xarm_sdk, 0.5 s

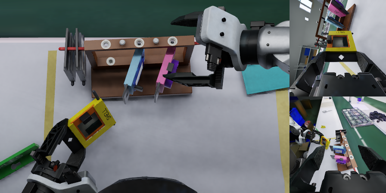R 300 -34 223, 13 89 -43, 99 -16 -2, 81. L 186 137 72, 87 -37 -33, -44 -29 -85, 72. Camera 87 5 847, 22 1 -98, 0 -100 -1
right.set_servo_cartesian([299.6, -34.2, 222.9, -177.5, -64.4, 78.7])
right.set_gripper_position(842)
left.set_servo_cartesian([186.0, 137.2, 72.2, -111.3, -24.3, -103.8])
left.set_gripper_position(745)

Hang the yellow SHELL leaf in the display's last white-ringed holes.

right.set_servo_cartesian([302.0, -35.2, 226.2, -179.0, -64.9, 79.5])
right.set_gripper_position(850)
left.set_servo_cartesian([227.5, 123.2, 81.4, -103.0, -6.1, -98.6])
left.set_gripper_position(313)
